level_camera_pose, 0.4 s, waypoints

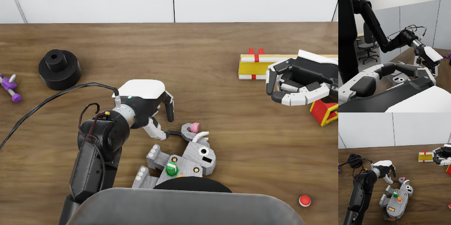R 143 684 450, -87 -2 -48, -49 3 87, 0, tips -5 135 174, -4 152 172, -14 122 115, -33 124 111, -52 127 109. L -52 836 480, 43 89 -13, 27 1 96, 26, tips 9 119 180, 7 165 176, 17 123 114, 36 124 110, 55 127 108. Camera 864, -5 85 52, 100 6 0
R536671362413498452451503587000t500500500i500500500m500500500r500500500l500500500 L487709370543589487527501596026t500500500i500500500m500500500r500500500l500500500

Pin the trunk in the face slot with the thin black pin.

L489715369542589483527506596023
